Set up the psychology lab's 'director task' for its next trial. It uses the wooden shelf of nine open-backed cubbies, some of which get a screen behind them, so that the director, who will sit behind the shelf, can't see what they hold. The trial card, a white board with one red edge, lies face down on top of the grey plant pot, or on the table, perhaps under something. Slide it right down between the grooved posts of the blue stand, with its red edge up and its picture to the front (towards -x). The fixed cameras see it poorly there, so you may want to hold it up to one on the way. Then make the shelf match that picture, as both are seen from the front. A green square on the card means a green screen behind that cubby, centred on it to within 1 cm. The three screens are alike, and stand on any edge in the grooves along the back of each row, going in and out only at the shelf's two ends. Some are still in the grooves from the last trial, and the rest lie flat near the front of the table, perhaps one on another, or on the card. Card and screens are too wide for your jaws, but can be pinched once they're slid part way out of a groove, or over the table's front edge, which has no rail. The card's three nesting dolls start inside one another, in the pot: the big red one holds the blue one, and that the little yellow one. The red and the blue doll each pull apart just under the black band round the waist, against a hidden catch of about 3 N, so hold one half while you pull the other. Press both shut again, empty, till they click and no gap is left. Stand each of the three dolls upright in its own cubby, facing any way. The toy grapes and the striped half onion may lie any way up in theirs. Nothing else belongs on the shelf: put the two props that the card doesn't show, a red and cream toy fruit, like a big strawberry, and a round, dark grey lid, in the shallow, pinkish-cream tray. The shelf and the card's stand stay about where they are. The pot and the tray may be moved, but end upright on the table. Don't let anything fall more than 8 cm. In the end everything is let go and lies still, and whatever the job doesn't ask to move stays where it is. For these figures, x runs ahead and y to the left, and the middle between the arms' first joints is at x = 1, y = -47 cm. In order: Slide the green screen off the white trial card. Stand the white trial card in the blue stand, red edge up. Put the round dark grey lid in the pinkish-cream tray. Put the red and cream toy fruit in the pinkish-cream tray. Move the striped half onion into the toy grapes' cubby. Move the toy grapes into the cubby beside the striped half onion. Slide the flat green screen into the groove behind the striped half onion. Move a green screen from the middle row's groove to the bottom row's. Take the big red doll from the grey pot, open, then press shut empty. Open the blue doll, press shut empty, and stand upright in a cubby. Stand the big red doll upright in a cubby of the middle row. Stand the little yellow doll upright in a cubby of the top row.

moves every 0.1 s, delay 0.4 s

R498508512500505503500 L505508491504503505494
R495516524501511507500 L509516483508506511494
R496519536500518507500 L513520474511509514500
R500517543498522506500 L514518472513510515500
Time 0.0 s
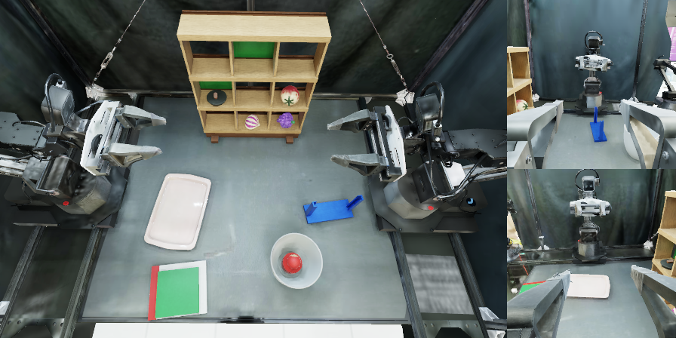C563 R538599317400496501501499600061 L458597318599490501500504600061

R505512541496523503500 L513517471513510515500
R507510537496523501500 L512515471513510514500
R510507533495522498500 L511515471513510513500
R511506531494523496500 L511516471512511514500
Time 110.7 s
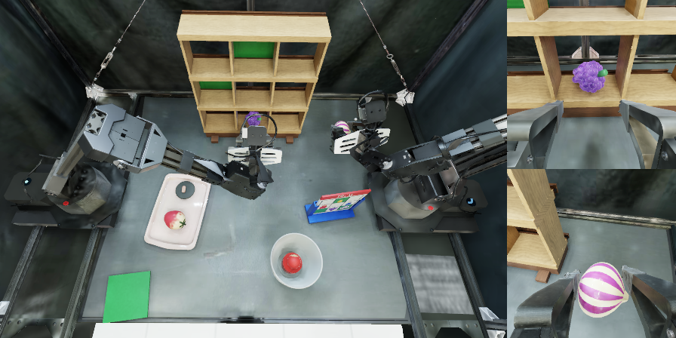C563 R564646364478544587597500524041 L502660363501531595400498501060

R470505498500506501500 L490497480498507508500
R470506497500506501500 L490497478498507508500
R466507497501507501500 L488497476498508510500
R460508497502508502500 L487497473498509510500
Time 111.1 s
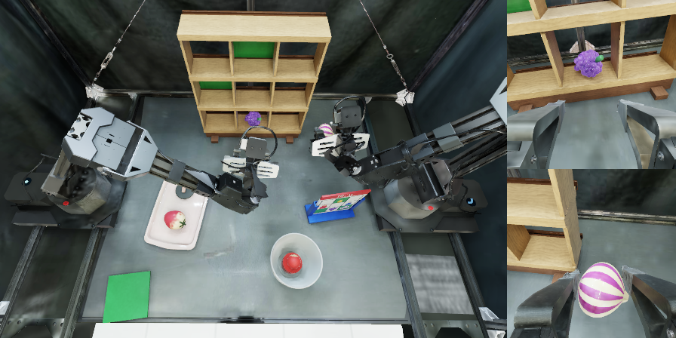C563 R553649363485543589599499517041 L500660353506533594401489510056

R471506498501506502500 L490498477498508508500
R476514497502505502500 L489498476498509509500
R477523495504505501500 L486499474498510510500
R478525495505505501500 L485499474497510511500
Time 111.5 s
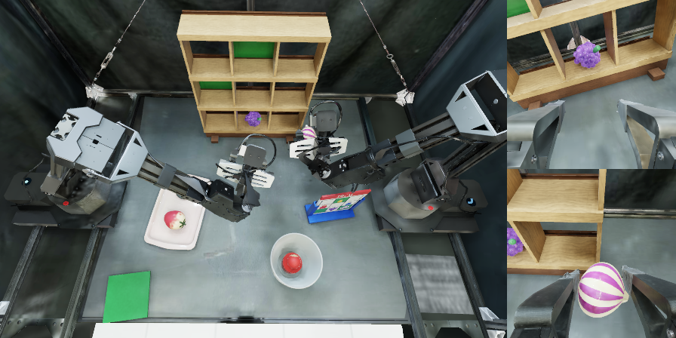C563 R541651362492542590600498509041 L498660347511536593404479519056

R486517504503503501500 L483500467497512512500
R494508514 L480500465497514515500
R498502520 L477501461497516516500
R500500523 L476501460497517516500
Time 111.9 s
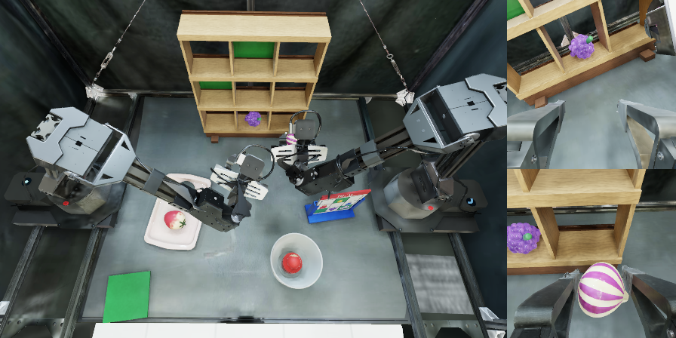C563 R532658361498539592600499502041 L495660340517539590410470530056

R501500523 L475501462497516515500
R500500523 L474502463497516516500
R500500527 L473503464497517516500
R500499530 L472504465497517516500
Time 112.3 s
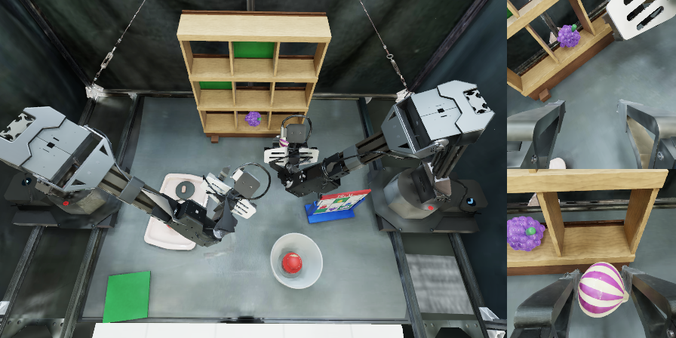C563 R529662365499537593600499502041 L491660328525546585423456546056

R501499532 L471504466497517515500
R501499531 L470505466496517515500
R501500528 L469505467497517515500
R500501524 L468506468497517515500
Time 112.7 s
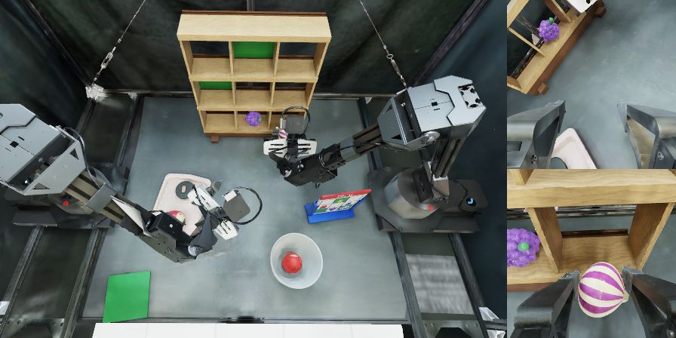C563 R529663373499537593600499501041 L484661315532554578443446562056

R499503516 L467506468497517515500
R499505511 L467506469497517515500
R499506506 L466507470497517515500
R500506504 L466507471497518515500
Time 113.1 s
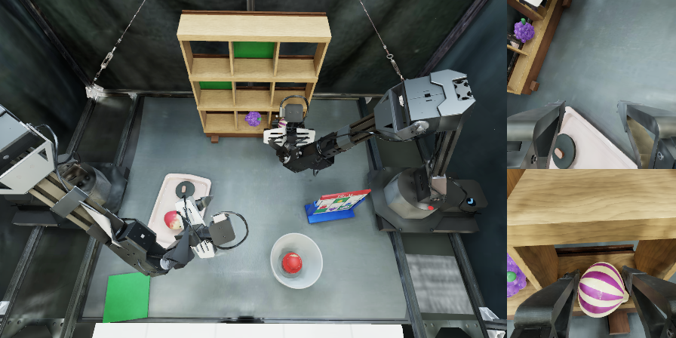C563 R529664382500537593600499501041 L476661303538563568468441574056

R501502503 L465508471497518514500
R501499503 L465507471497518514500
R500499502500501502516 L463508473498518514500
R500499502500501502516 L463508474498518514500
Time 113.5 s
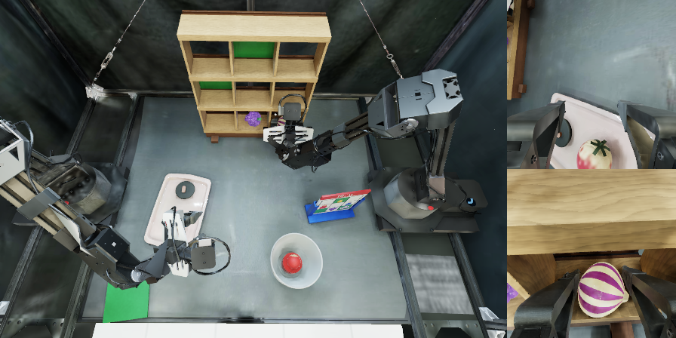C563 R529666385499537593600498501041 L469662293540571558491440579056

R501499502500501501510 L462508474497518514500
R499498502500500501507 L462508474497519514500
R499498502500500501507 L461508476497518514500
R498497502500499501507 L460508476497518514500
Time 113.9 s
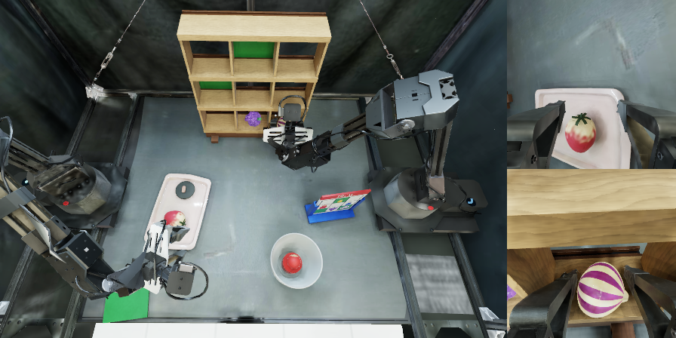C563 R529667386500537593600499501047 L458664281540580545522444580056

R499498502500500501507 L460508476497518513500
R499498502500500501507 L460508477497519513500
R500498503500500501507 L459508477496519513500
R499498502500500501507 L459509479497519513500
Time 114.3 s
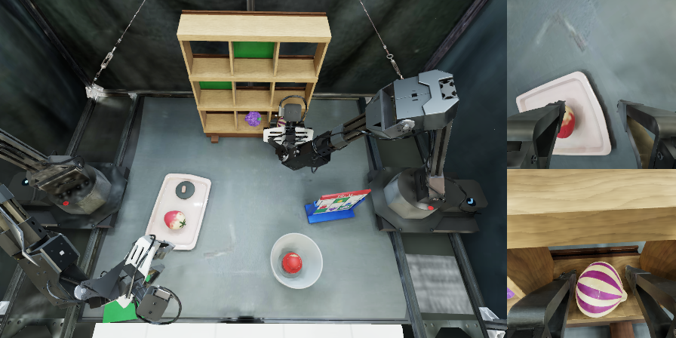C563 R529667385500537593600499500049 L448665271537587532548452574056

R499498502500500501507 L458508479497519513500
R500498503500500501507 L458508480497519513500
R499498502500500501507 L469507488498512509500
R500498503500500501507 L472506490498510508500
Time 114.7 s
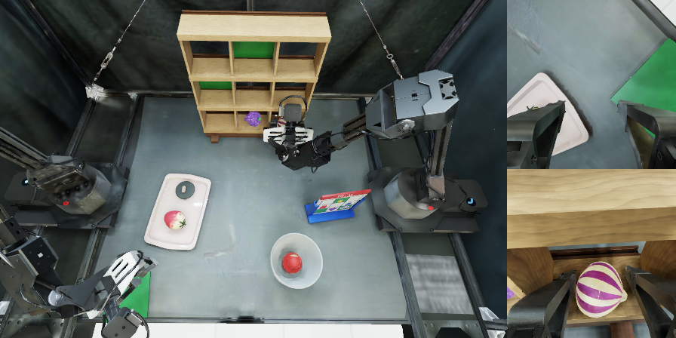C563 R529667385500537593600499500049 L437666262531593520570464562056

R499497502500500501507 L472507491498510508500
R499498502500500501507 L472506490498512508500
R500498502500500501507 L477506494499509506500
R499497502500499501507 L480505496499507506500
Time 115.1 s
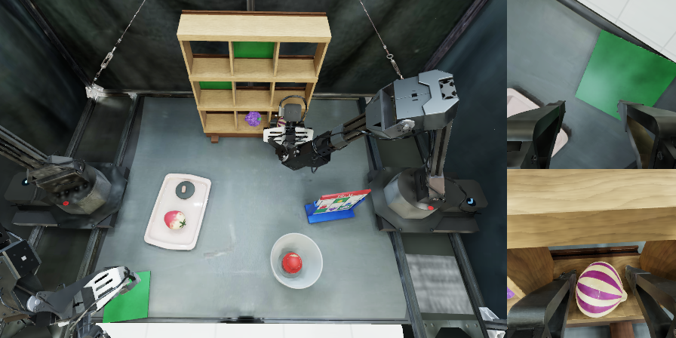C563 R529667385500537593600499500049 L427667255523597511584474548056

R499498502500500501507 L481506497499506506500
R500498502500500501507 L482505498499505505500
R499498502500500501507 L483505499500505504500
R499498502500500501507 L484505499500505504500
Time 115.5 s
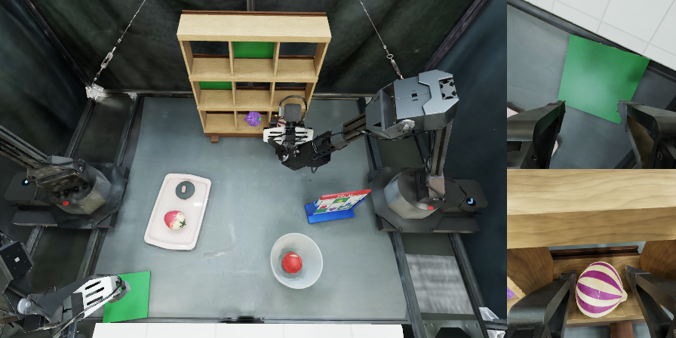C563 R529667385500537593600499500049 L421668251518598506590481538056

R499498502500500501507 L485505499500505504500
R500498503500500501507 L484506499500504504500
R500498503500500501507 L486505500500504504500
R500498502500500501507 L489505501500503503500
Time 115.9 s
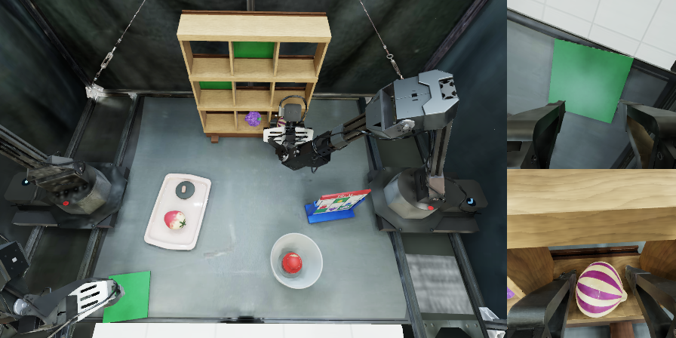C563 R529667385500537593600499500049 L418668249515599504593485533056

R499498502500500501507 L491505502
R499498502500500501507 L492504503
R499498502500500501507 L492505504
R499498502500500501507 L492504504
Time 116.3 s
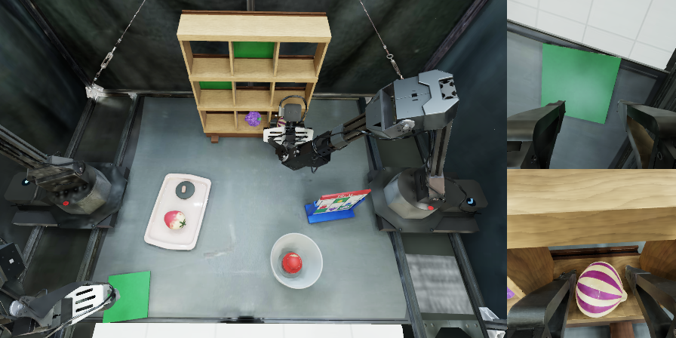C563 R529667385500537593600499500049 L415668247513599502595487529056

R499498502500500501507 L494503504
R499498502500500501507 L496502502
R500498502500500501507 L498501501
R500498502500500501507
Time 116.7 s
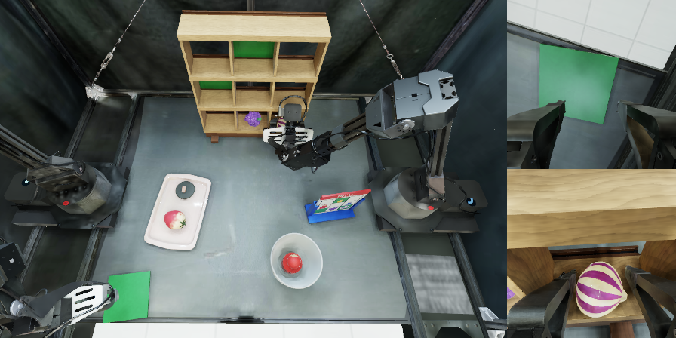C563 R529667385500537593600499500049 L415669247512599502595488528056

R500498502500500501507
R499498502500500501507
R500498503500500501507
R499498502500500501507
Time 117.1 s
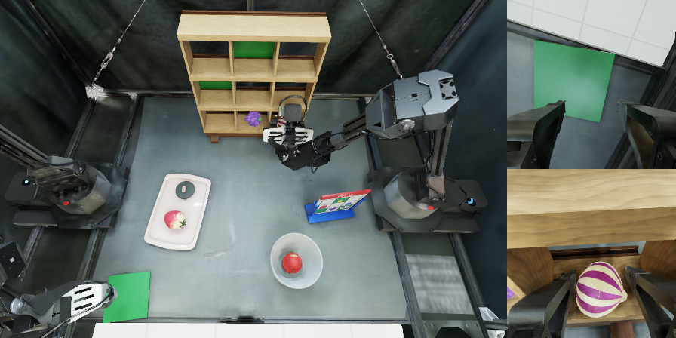C563 R529667385500537593600499500049 L413669248511599502595489528056

R499498502500500501507
R499492496500500501512 L500502500500507500500
R500485490500500501512 L500503500501514500500
R500482478500500501511 L500513499500513500500
R499479468500500501511 L500521499500508500500
R499480459501499501506 L499523501501504500500
R501487456 L500519501
R504490461 L500514501
R506479469500499501500 L500512501
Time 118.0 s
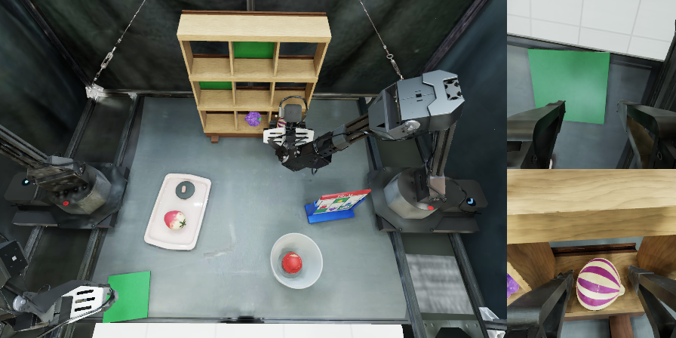C563 R529665382500538593600499500057 L413671248511599500598489515056

R509468475501497501500 L500510501
R510465479501496501500 L500509501
R512462484501494500500 L499507502
R514461487501493500500 L499506502
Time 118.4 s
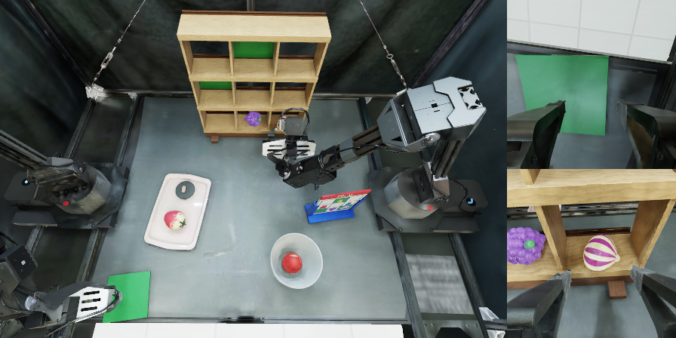C563 R528662369498537593600500502060 L413677247512599500599489512056

R515457490502493501500 L499504502
R512469493502495500500 L499504502
R514470493503493500500 L500504503
R518467492503491500500 L500503502
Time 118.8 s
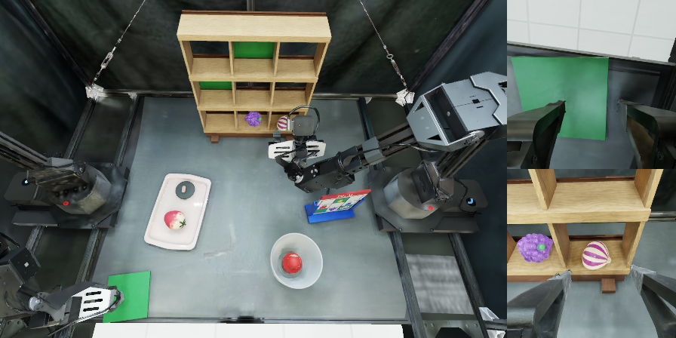C563 R530650363493536593600500508060 L414678247512599500599488512056

R522462490504490501500 L500502501
R517473492503492500500
R517474493504492500500
R521471493504490500500
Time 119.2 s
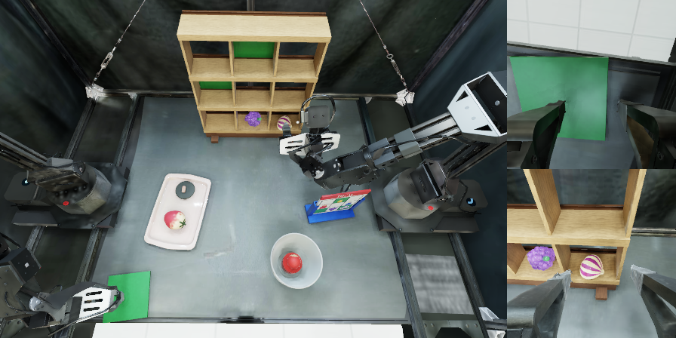C563 R534639361485534593599501515060 L413679247512599500599489512056

R523467491505489501500
R517476493504491501500
R518476493504491501500
R520475494505490500500
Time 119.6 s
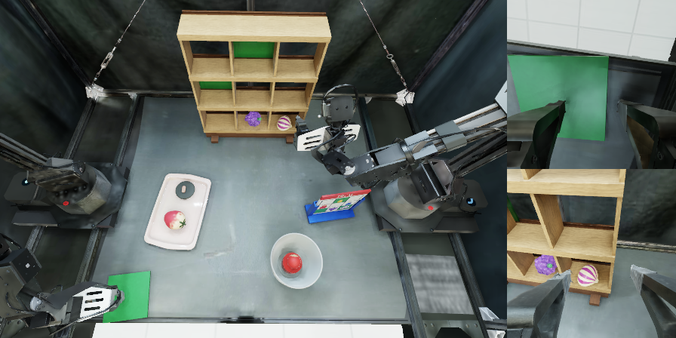C563 R540628358475531592597501526060 L413679248511599501599489512056

R520475494505490500500
R517479494504491500500
R511488496503494500500
R509491497503495500500
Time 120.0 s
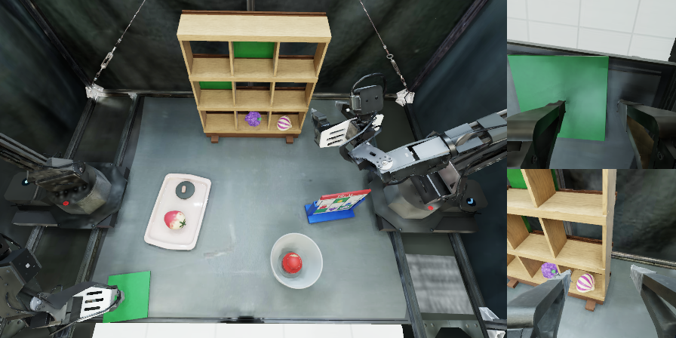C563 R547617356464526590593502537060 L413679248511599501599489512056

R508493497503495499500
R507492496503495499500
R506494496503496499500
R505496497503497498500
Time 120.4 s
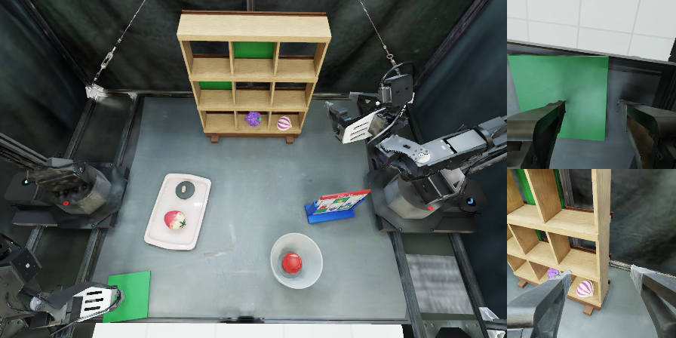C563 R552609355455522587589503545060 L413679248511599501599489512056

R504496497502497498500
R503496497502497498500
R503497497502496498500
R503499497502497498500
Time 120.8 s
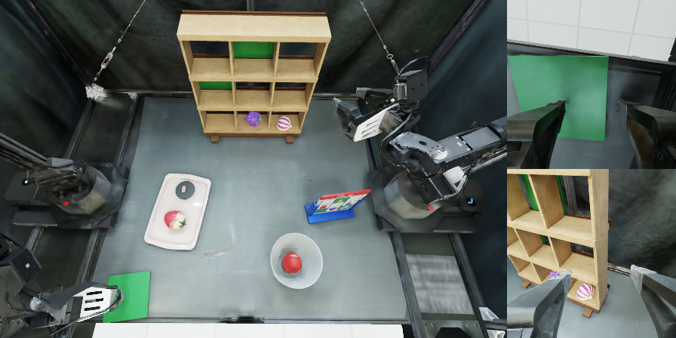C563 R555606355451519585587503549060 L413679248511599501599489512056

R501501498
R499503497
R498504498
R498504498
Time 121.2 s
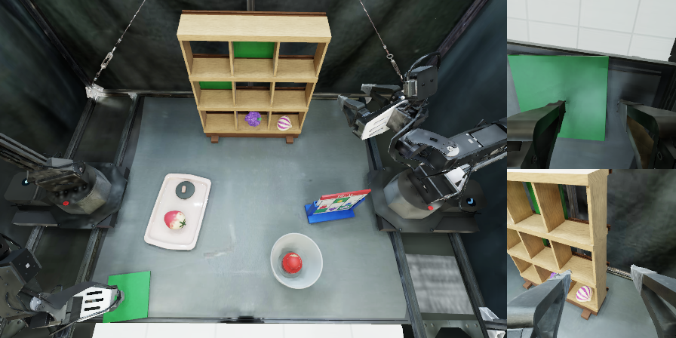C563 R557603355449518584586503552060 L413679248511599501599489512056

R498504498
R498504498
R498504498
R498503499
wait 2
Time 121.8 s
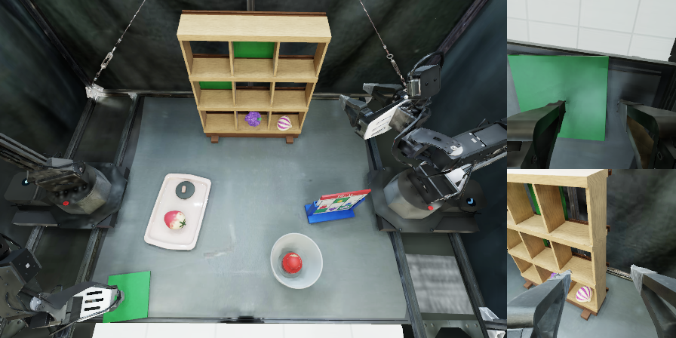C563 R557603354448517584585502553060 L413679248511599501599489512056

hold
hold
hold
hold
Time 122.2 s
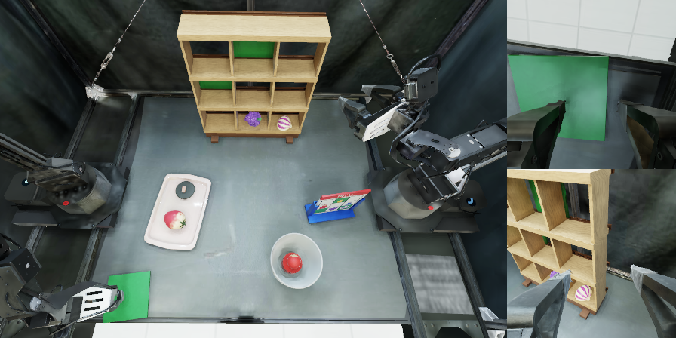C563 R557604354448517584585500553060 L413679248511599501599489512056

L506500501
L511500502
L517500503
L522500502
L525500502
L526499502
L526499502
L526499502
L527500503
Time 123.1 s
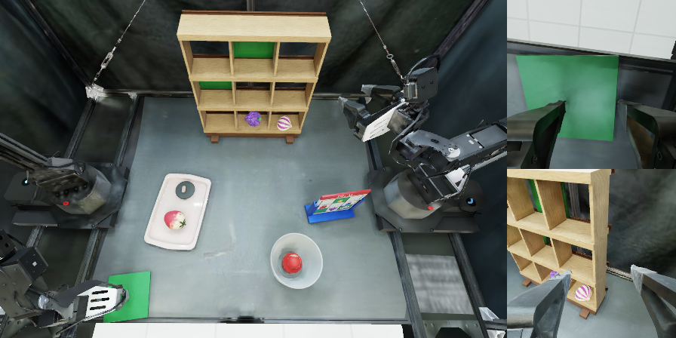C563 R556604354448517584585500553060 L417679248511599501599489512056

L527500502
L526499502
L526499502
L525499502
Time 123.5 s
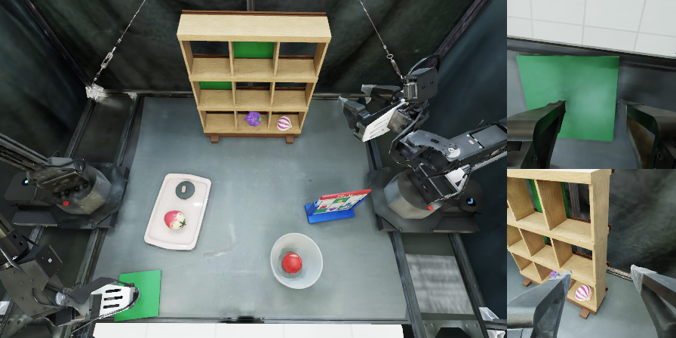C563 R556604354448517583585500553060 L424679249511599501599489512056

L500500500500500500500
L500500500500500500500
L497500499
L497500500
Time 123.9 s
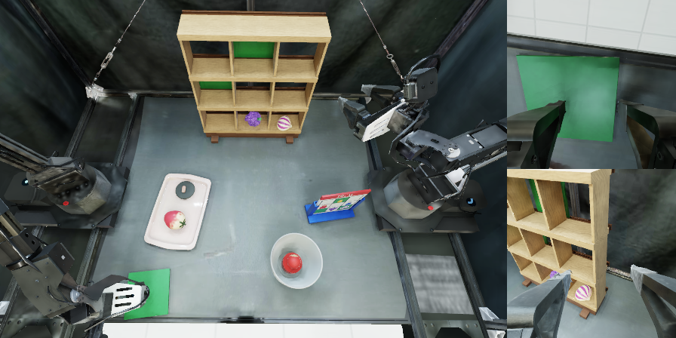C563 R556604354448517583585500553060 L429679250511599501599489512056

L494497500
L492494500
L492481500
L496468499
L499472498
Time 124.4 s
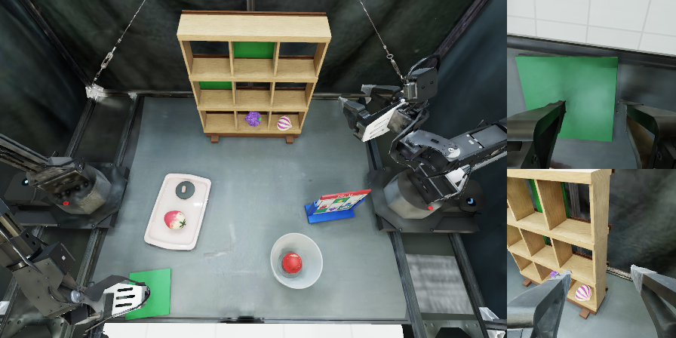C563 R556604354448517583585500553060 L429679250511599502599489512056

L502481494497500499500
L503489493497501499500
L503491493497501499500
L504491492496501498500
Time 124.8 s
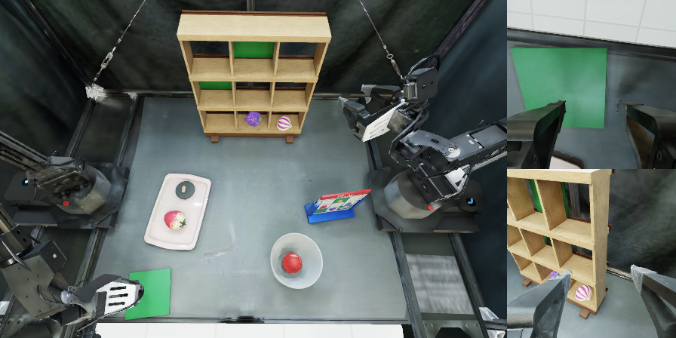C563 R556604354448517583585500553060 L426675251509599504599490512056

L504491492496501498500
L503493493497501499500
L501496496
L501498498
